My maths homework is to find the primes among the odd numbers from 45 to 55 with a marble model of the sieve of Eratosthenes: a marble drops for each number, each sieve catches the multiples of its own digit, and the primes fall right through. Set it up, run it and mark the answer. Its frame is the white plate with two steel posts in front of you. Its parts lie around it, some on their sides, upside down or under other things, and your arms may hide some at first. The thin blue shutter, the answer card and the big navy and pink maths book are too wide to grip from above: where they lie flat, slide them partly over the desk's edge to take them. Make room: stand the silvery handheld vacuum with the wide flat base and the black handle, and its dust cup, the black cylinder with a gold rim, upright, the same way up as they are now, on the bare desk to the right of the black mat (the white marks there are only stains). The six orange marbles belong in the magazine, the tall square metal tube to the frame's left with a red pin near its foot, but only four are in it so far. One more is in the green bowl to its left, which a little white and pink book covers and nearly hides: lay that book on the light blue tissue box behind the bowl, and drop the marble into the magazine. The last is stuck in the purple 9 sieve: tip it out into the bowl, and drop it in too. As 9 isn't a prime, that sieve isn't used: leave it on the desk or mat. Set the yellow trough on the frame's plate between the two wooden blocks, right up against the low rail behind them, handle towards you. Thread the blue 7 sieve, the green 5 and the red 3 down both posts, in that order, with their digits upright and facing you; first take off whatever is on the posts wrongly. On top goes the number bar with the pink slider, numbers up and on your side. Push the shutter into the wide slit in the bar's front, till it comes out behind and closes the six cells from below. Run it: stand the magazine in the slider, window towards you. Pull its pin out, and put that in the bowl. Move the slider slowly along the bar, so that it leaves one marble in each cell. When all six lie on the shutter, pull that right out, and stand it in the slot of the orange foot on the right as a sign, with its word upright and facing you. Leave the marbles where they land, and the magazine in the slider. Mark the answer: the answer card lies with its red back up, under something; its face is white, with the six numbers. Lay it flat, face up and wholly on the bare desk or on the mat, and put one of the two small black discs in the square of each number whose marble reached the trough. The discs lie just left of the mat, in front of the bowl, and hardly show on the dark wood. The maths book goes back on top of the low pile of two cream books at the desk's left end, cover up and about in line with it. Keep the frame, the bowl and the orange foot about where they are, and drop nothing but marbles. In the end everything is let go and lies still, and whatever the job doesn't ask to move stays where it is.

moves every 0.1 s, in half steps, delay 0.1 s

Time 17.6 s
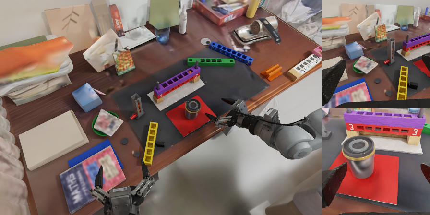C559 R546679359438541566572499569100e675614334 L471636294483528594598500518100e502644137

R480500479500496500500
R482498480
R488496487499498502500
R488498487
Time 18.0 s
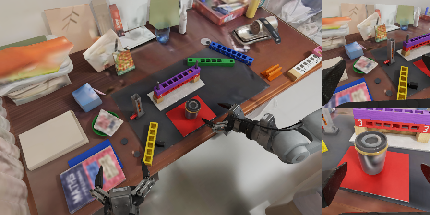C559 R543681355436542565571499571100e671614336 L471636294483528594598500518100e502644137

R488496491499498502500
R488496491
R490496492
R491496495500498500500
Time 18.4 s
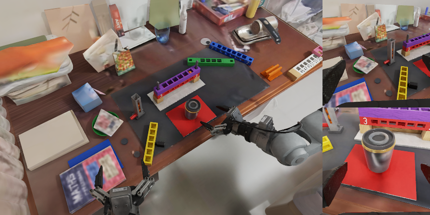C559 R541682353436543563570499572100e669615337 L471636294483528594598500518100e502644137

R494492498
R499488504
R500488506
R499490504
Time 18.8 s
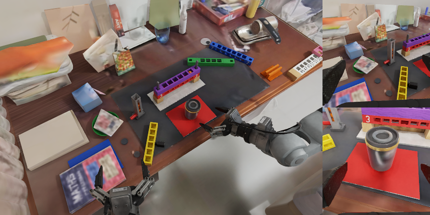C559 R541683352435544562569499572100e668615337 L471636294483528594598500518100e502644137

R499490504
R499490504
R499490504
R499490504
R499492504
R501496503
hold
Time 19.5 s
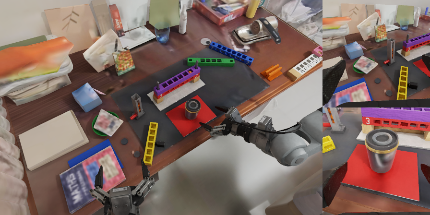C559 R540682352435543563569499572100e668615337 L471636294483528594598500518100e502644137

hold
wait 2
R478510517
R460520536
R467520534
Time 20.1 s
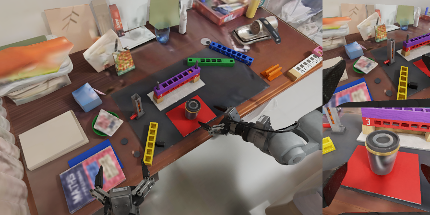C559 R538683354434543562569500573100e666615337 L471636294483528594598500518100e502644137

R474518533501502503500
R472518528
R475518527
R479512522
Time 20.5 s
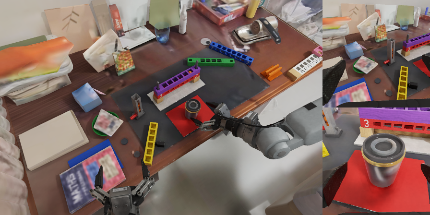C559 R532686360434542563569500572100e661617339 L471636294483528594598500518100e502644137

R486510514
R489508513
R487508510
R487508510
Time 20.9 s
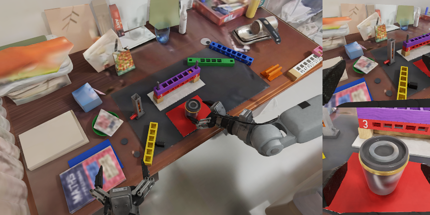C559 R529687363434541563569500572100e658618340 L471636294483528594598500518100e502644137

R490508509
R490510509
R489508511
R493506508
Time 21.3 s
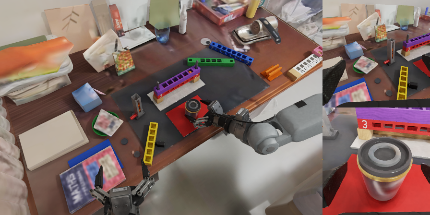C559 R527689364434541563569500572100e657619340 L471636294483528594598500518100e502644137

R496504505500500500460
R498504499498500499460
R498504499498500499460
R498502499500500500460
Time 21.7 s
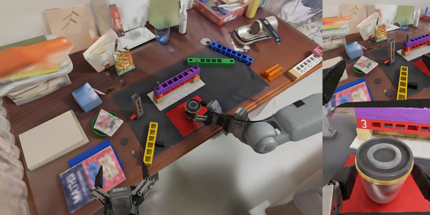C559 R527689365434542563569500572067e656619340 L471636294483528594598500518100e502644137

R498500499500500500460
R498500499500500500460
R498502499500500500460
hold
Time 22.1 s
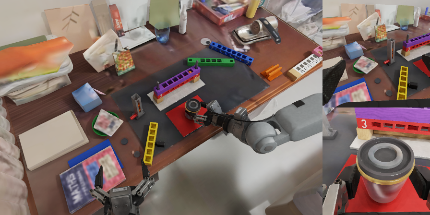C559 R527689365434542563569500572062e656618340 L471636294483528594598500518100e502644137

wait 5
R500472500
R500442500
R504410506
R507402509
R519392516501502503490
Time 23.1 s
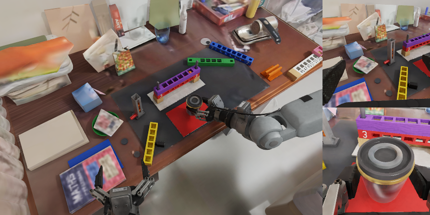C559 R527679366435543563570500572062e660613339 L471636294483528594598500518100e502644137

R524382520502504501490
R541384533
R554392543503502503490e585476462
R571410554
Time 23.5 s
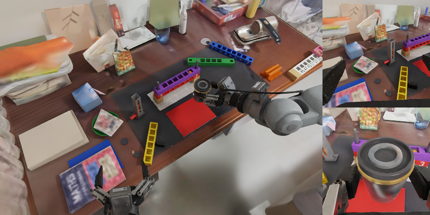C559 R534659371436543564571500571062e671605334 L471636294483528594598500518100e502644137

R573416554501504503490
R568436550
R557448546
R556460543
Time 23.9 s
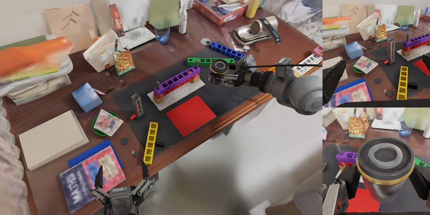C559 R548646380437543565572500570062e687604326 L471636294483528594598500518100e502644137

R539468532
R541472533501504503490
R548474536
R560468549
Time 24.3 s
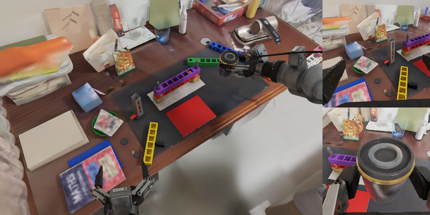C559 R557642386437543565572500569062e695606321 L471636294483528594598500518100e502644137

R541476533502504501490
R543478534
R550478537
R566474551
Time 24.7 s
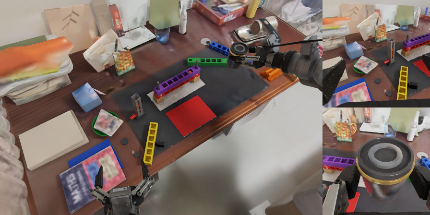C559 R566638393438543566573500569062e700608316 L471636294483528594598500518100e502644137

R543480534
R543486534502504501490
R550488537
R567486549
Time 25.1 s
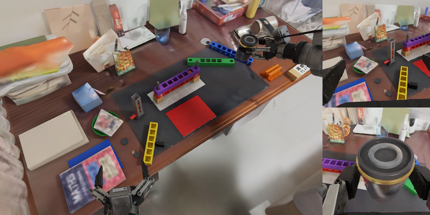C559 R575636400439543566573499568062e705611311 L471636294483528594598500518100e502644137

R546488535
R546490535499504502490
R552492537
R568490550502506501490
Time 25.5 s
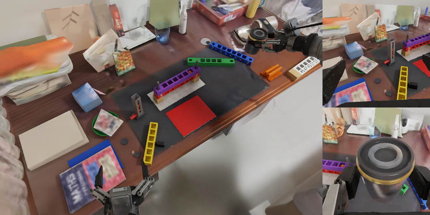C559 R584634407439543567574500568062e708613308 L471636294483528594598500518100e502644137

R546490535
R543494532
R552496537
R570498551
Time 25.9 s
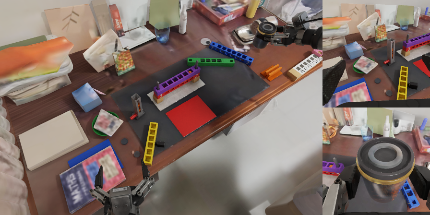C559 R594634414440542568574499567062e710614306 L471636294483528594598500518100e502644137

R548498536
R547500533499504502490
R552502537
R569504548
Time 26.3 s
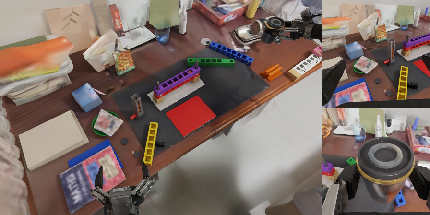C559 R603634421440542568575500566062e712616304 L471636294483528594598500518100e502644137

R549502534
R549506534500504500490
R552508537
R567512548500504500490
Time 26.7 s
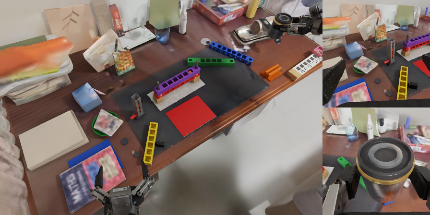C559 R613635428441542568575499566062e712616303 L471636294483528594598500518100e502644137

R547508533e500490500
R545510533e497488501
R548510536500502500490
R567514548
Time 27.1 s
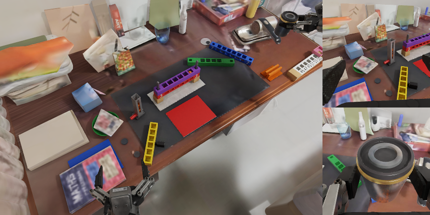C559 R623638435441543569576500565062e712615304 L471636294483528594598500518100e502644137

R545510533
R543514532
R546520535502502501490
R564528544
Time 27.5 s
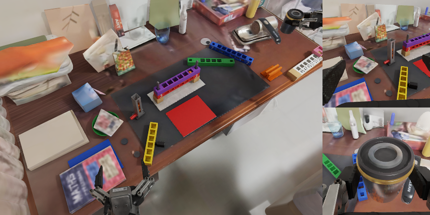C559 R632640442442542570577499564062e710614305 L471636294483528594598500518100e502644137

R546522531
R544520530
R545526533500502500490
R561536541
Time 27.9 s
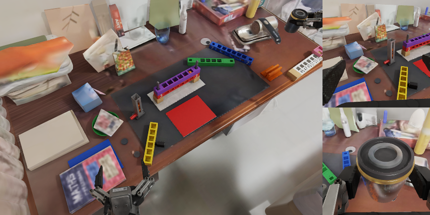C559 R641645449442542570577499564062e708613308 L471636294483528594598500518100e502644137

R544526530
R540530529500504500490
R542538529
R552552533498504499490
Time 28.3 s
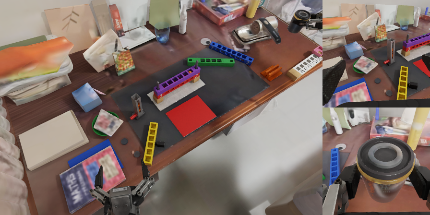C559 R649651455443542571578499563062e705613312 L471636294483528594598500518100e502644137

R542536525
R534538522
R534546524
R545564528498504499490
